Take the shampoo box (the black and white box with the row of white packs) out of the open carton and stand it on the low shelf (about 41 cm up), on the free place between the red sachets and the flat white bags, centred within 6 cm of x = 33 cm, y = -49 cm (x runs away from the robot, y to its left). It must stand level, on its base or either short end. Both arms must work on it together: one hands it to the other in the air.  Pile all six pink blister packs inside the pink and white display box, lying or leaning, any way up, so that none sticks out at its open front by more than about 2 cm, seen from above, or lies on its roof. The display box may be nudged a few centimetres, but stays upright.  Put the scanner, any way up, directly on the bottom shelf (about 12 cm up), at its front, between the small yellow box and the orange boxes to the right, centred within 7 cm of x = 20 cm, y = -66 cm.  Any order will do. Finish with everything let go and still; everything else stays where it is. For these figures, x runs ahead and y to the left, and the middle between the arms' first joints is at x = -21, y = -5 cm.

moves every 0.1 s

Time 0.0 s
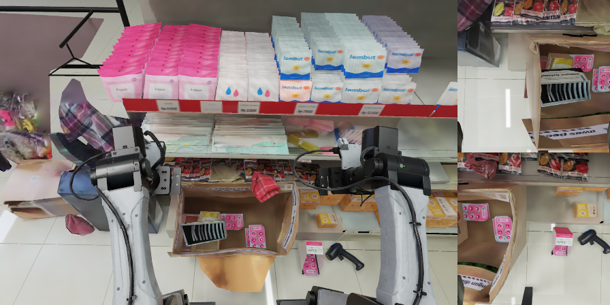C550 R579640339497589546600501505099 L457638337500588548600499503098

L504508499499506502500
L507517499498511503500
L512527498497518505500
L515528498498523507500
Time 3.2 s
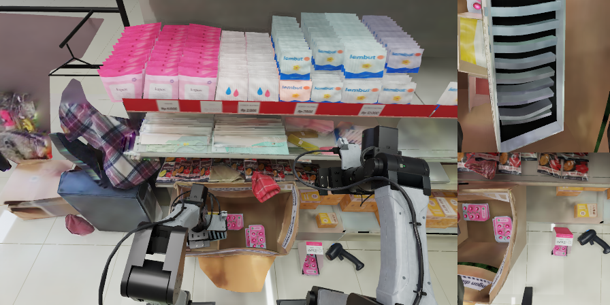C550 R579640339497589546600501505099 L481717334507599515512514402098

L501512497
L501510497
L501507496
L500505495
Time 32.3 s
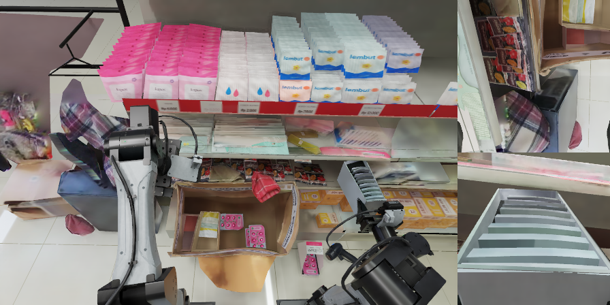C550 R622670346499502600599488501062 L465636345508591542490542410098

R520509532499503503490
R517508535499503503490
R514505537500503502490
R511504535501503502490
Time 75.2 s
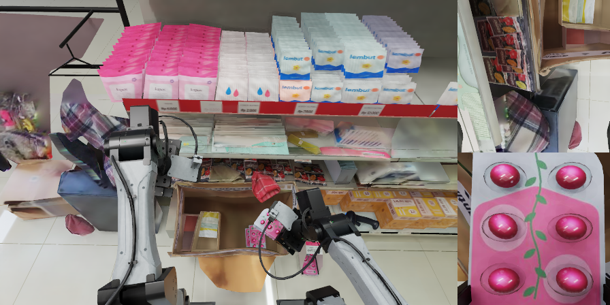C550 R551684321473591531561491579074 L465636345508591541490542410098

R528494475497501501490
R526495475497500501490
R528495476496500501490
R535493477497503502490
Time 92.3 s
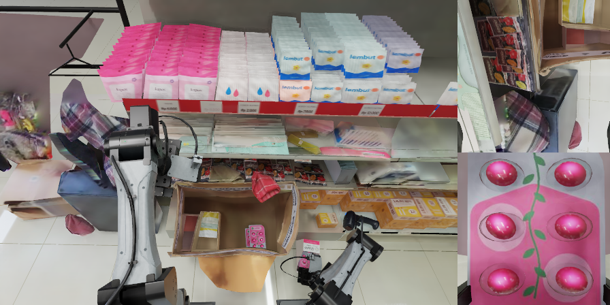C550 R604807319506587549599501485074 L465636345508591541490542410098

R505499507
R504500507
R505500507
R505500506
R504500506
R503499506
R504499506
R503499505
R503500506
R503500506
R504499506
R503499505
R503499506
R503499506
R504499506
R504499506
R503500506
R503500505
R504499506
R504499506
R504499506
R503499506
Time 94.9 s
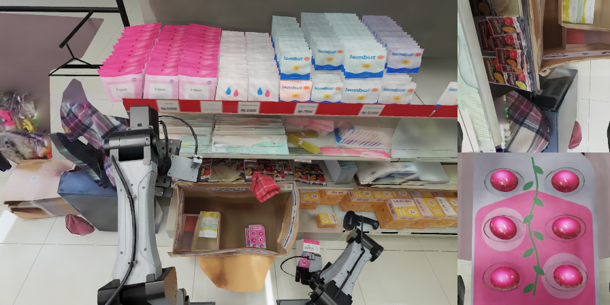C550 R604807320507587549599501485098 L465636345508591541490542410098

R502500505
R502500505
R503494500
R503489495
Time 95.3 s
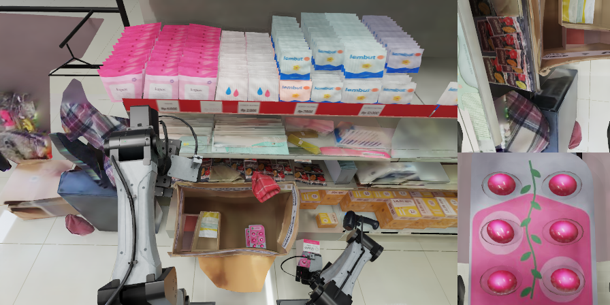C550 R604807320507587549599500485098 L465636345508591541490542410098

R502482490
R505476489
R510461492502498499500
R513449494501496499500
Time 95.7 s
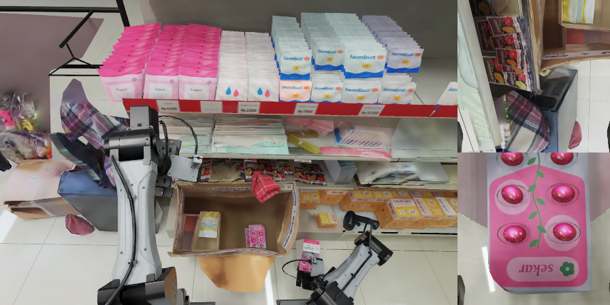C550 R603799313505588547599503484098 L465636345508591541490542410098

R514436504498493502500
R513432513495491504500
R505430514493490506500
R492432508490491507500
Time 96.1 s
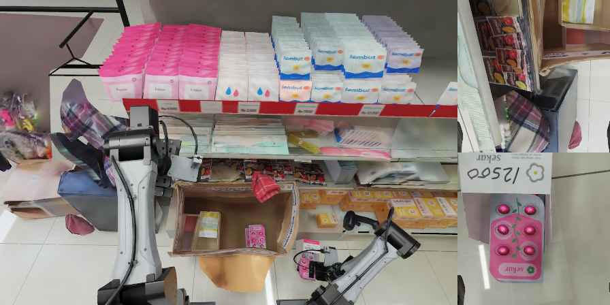C550 R611775319504588547599501489098 L465636345508591541490542410098

R475436495487492509500
R469439488486494510500
R468439484486496508500
R470438484487497507500
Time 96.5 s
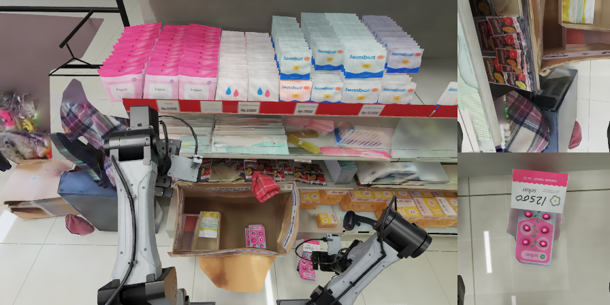C550 R605752321498591541600503498098 L465636345508591541490542410098

R468438482487498506500
R466440479486498506500
R464441476486499505500
R461443472486499506500
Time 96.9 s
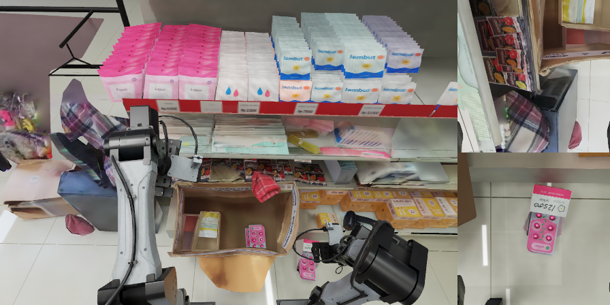C550 R599729322498592539600500503098 L465636345508591541490542410098

R459444468485500506500
R461443468486501505500
R462441470487501504500
R462440469488501503500
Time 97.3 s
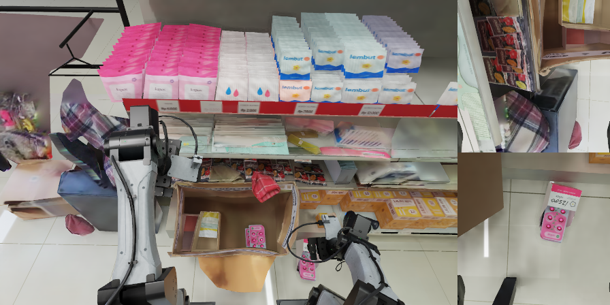C550 R588708318497593535600500507098 L465636345508591541490542410098

R459443469488501502500
R457444470489502501500
R458458475490503500500
R462470481492505499500
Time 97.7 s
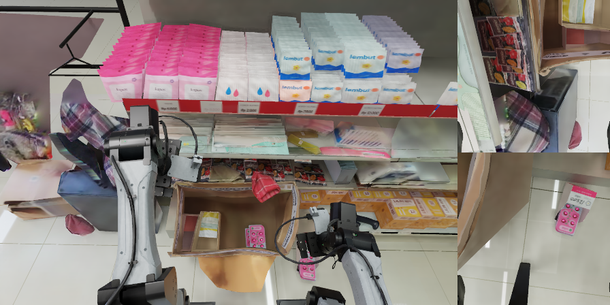C550 R572691315494595532599501516098 L465636345508591541490542410098

R466479487493507499500
R480485492496509498500
R481487500499509497500
R476491504501508496500
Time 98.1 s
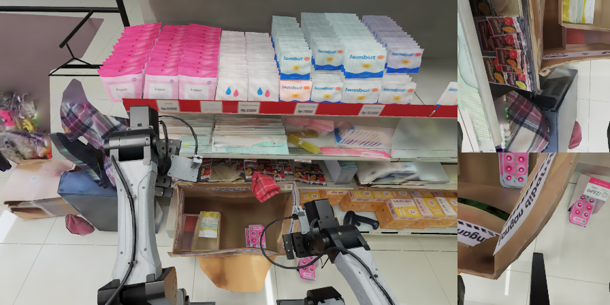C550 R561688312495596526599501516098 L465636345508591541490542410098

R467490509502506496500
R477490510504507497500
R478492515506509498500
R474495516508508498500
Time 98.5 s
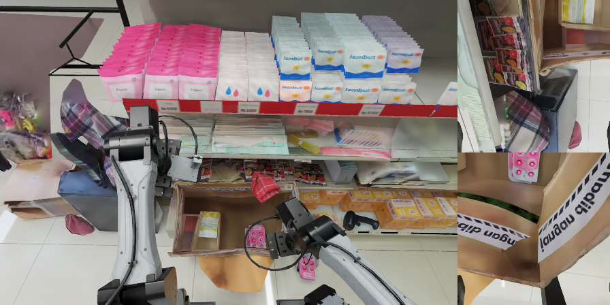C550 R551690313498597522599498517098 L465636345508591541490542410098

R465496518509506498500
R473494518509506499500
R475498521509508499500
R473500522509507500500
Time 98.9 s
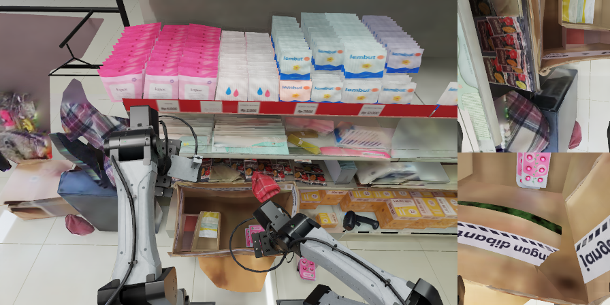C550 R541693315502597524599494516098 L465636345508591541490542410098

R465505523509505499500
R473502520509505500500
R476504525509506501500
R477508529509506501500
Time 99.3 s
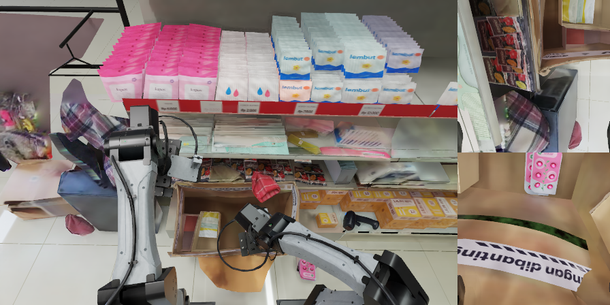C550 R532699318504597525599492514098 L465636345508591541490542410098

R473515532508506500500
R478509527508504500500
R483510529509504502500
R487513532509505502500
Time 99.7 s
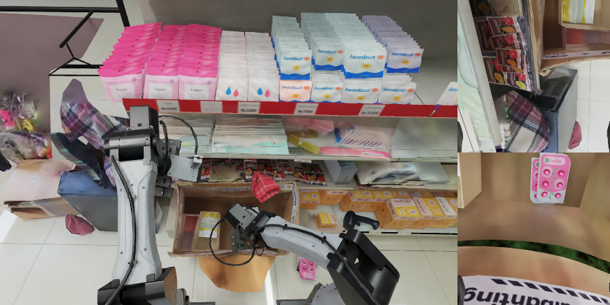C550 R526707323505596527599491511098 L465636345508591541490542410098

R489522535507505501500
R492517530506504500500
R496516531507505501500
R498517532508504502500
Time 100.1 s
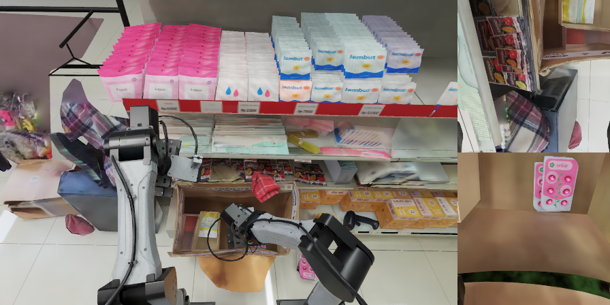C550 R524717328506596527599491508098 L465636345508591541490542410098

R500526533507505501500
R502521526506504500500
R507523523505502500500
R510524524505502500500
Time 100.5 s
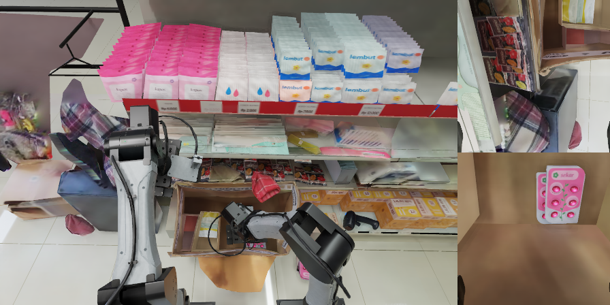C550 R524727334506596528600493504098 L465636345508591541490542410098

R515532524503502500500
R513526518
R512525517
R512525519502498501500
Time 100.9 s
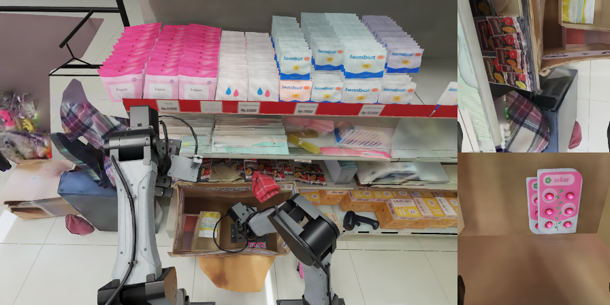C550 R528737338507596528600492501098 L465636345508591541490542410098

R516532520501498501500
R515526515
R516524511499496500500
R518524509499494501500
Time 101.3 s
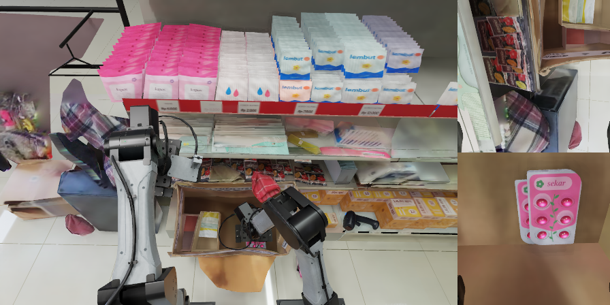C550 R533747341506596526600493502098 L465636345508591541490542410098

R525530507498494501500
R522524504498495500500
R515526505499495500500
R510528508501494500500
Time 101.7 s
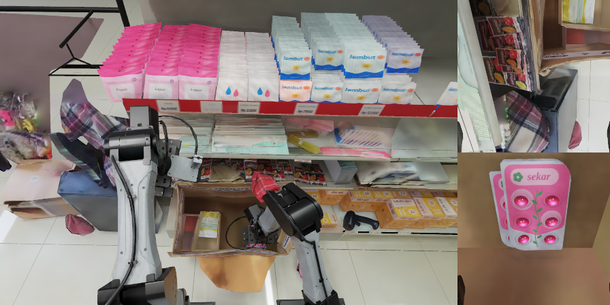C550 R541757341505597522600494504098 L465636345508591541490542410098

R510533508501495500500
R508522509501496500500
R503516516503497501500
R499512521504498501500
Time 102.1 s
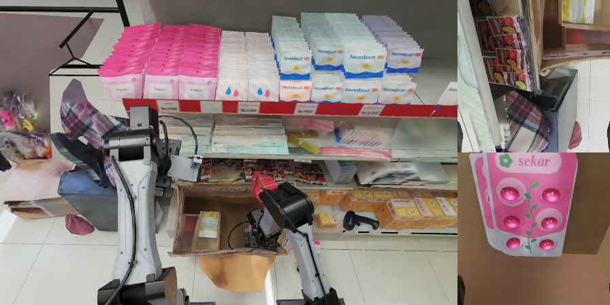C550 R543766341505598521600494508098 L465636345508591541490542410098

R499515520503498501500
R503515513
R504512509
R504510508
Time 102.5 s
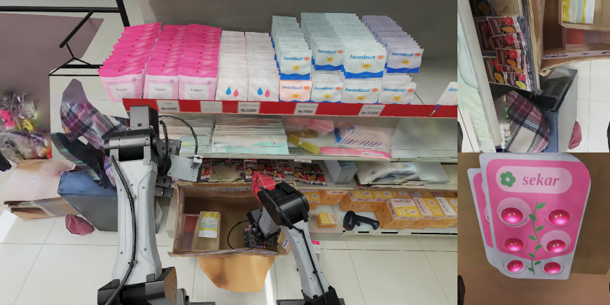C550 R542771344503598522600495508098 L465636345508591541490542410098

R503506508
R503505508
R503506508
R503508509
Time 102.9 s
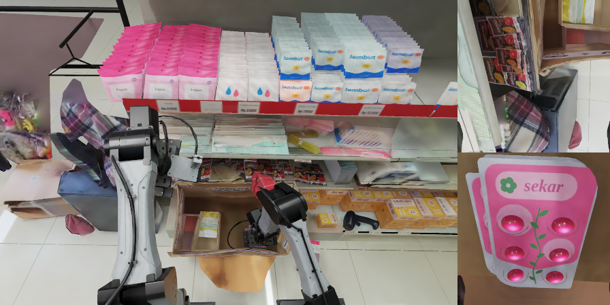C550 R542773345503597522600495509098 L465636345508591541490542410098

R504508508
R504505506
R504502505
R504500505
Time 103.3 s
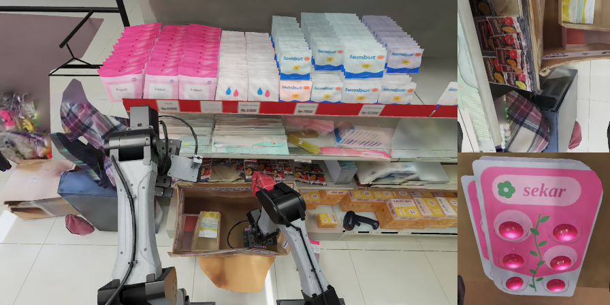C550 R542774345503597522600495509098 L465636345508591541490542410098

R504500504
R504500504
R504500504
R504500504
R504500504
R503500504
R503500503
R503500502
R503501502
R503500502
R503500502
R503500502
R503500502
R503500502
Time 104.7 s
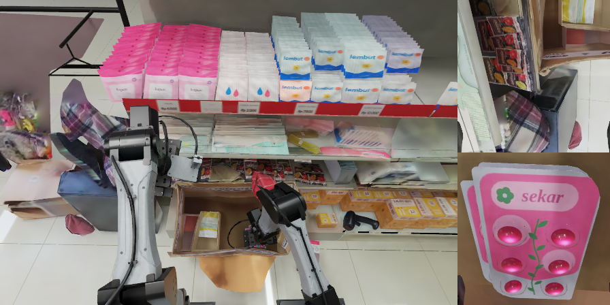C550 R542774346503597523599495509098 L465636345508591541490542410098

R503501501
R502501500
R502501498
R502501498
R502501498
R502501498
R502501498
R502501498
R500503499500501499500
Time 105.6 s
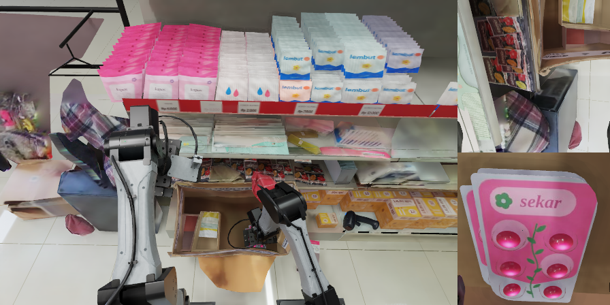C550 R543774347503597523599495509098 L465636345508591541490542410098

R498506499500502500500
R497506500
R496506501
R496506503
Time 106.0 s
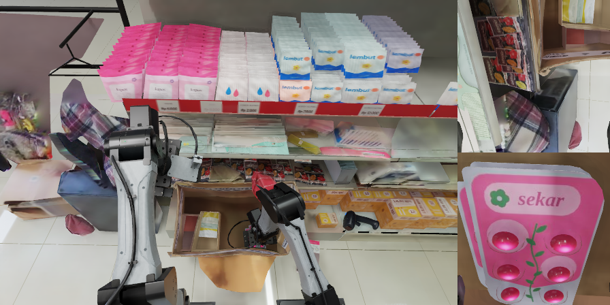C550 R543776347503597522599495509098 L465636345508591541490542410098

R497506503
R497507502
R497507502
R497506503
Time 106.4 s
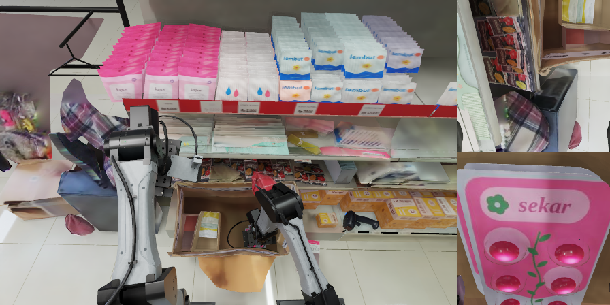C550 R543779347503598522599495508098 L465636345508591541490542410098

R494504504
R492503503
R491503502
R490504501
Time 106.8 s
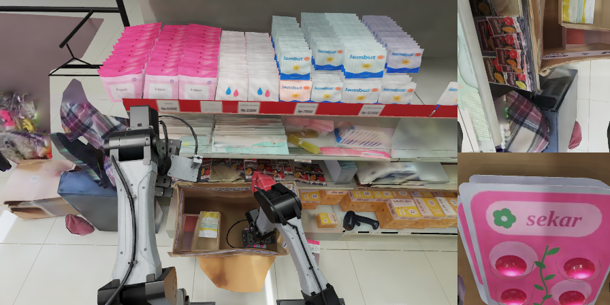C550 R541780349503597522600495508098 L465636345508591541490542410098

R491505500
R492504500
R494505500
R496507500
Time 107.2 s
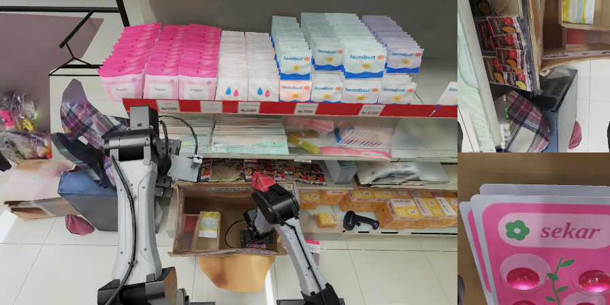C550 R539782349503597523600496508098 L465636345508591541490542410098

R496507500
R497504500
R497501500
R496499500
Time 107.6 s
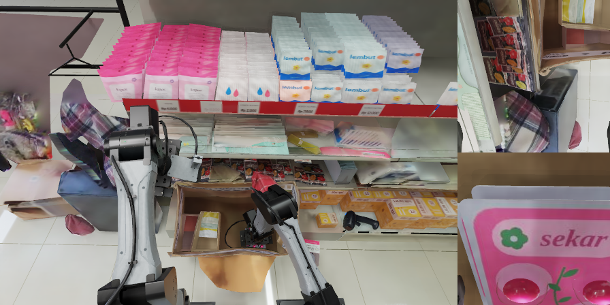C550 R539783349503597522600495508098 L465636345508591541490542410098

R497500500
R497500499
R497500499
R497500499
R497500499
R497500499
R497500499
R497500499
R497500499
hold
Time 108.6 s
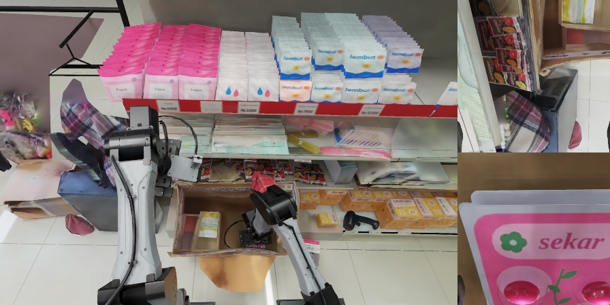C550 R539783349503597523600495507098 L465636345508591541490542410098

hold
hold
hold
R501500500500501499460
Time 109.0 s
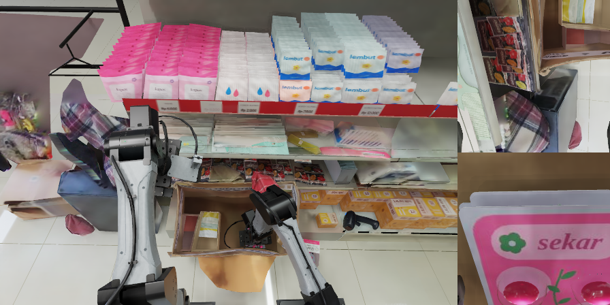C550 R539783349504597523600495507088 L465636345508591541490542410098

R501500500500501500460
R500500500500501500460
R500500500500500500460
R500500500500500500460
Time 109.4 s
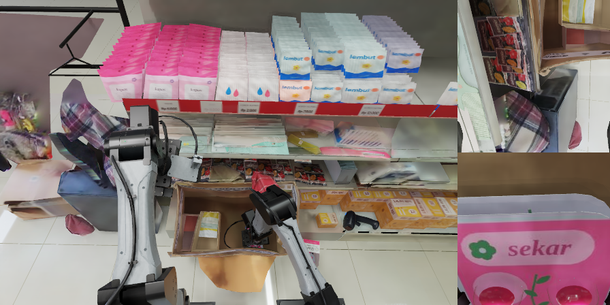C550 R539783349504597523600495507074 L465636345508591541490542410098

R500500500500500500460
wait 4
R500493500
R499486500
R499477500
R498469500
R497454494
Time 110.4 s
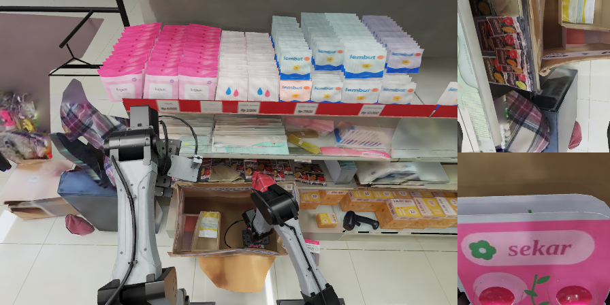C550 R539779348504597522600494506074 L465636345508591541490542410098

R495444490
R494432486
R494428484501501501490
R487427491507503500490
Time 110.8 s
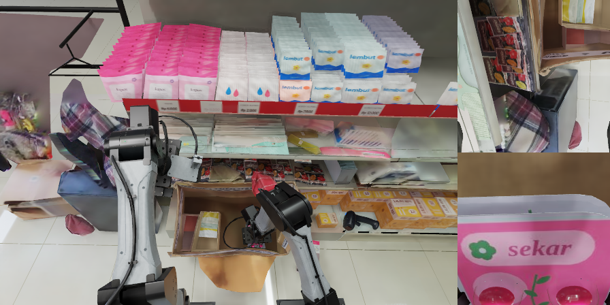C550 R537759344504597524600494507074 L465636345508591541490542410098

R480428500513505500490
R474431502518505499490
R472431502520506499490
R476431501518506499490
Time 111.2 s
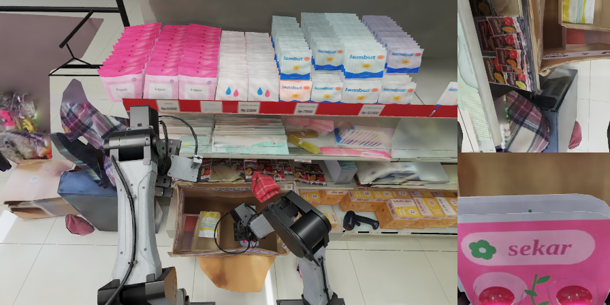C550 R526738343503592540600494506074 L465636345508591541490542410098

R480429501516506499490
R487428495511505500490
R489425489507504500490
R492424481504503501490
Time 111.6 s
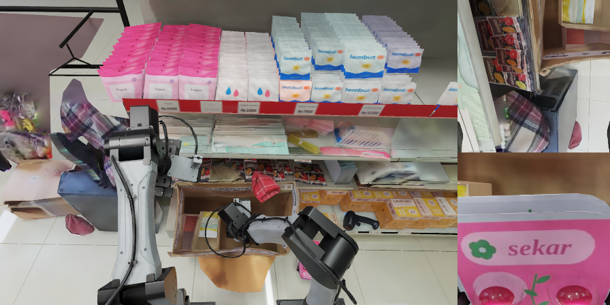C550 R519717341502587549600495504074 L465636345508591541490542410098

R496426474501503501490
R504430467499502500490
R510433463497502500490
R523439459495503500490
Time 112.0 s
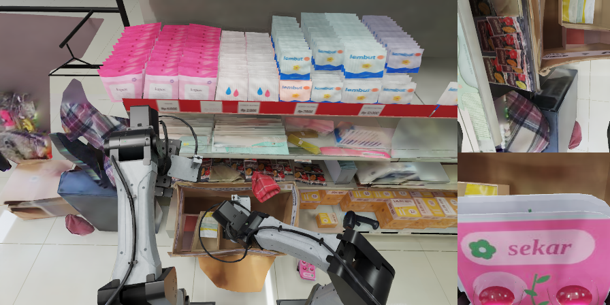C550 R516695331499587549600498504074 L465636345508591541490542410098

R534443458494503501490
R545460464493504500490
R548475471492504500490
R548487477491504500490
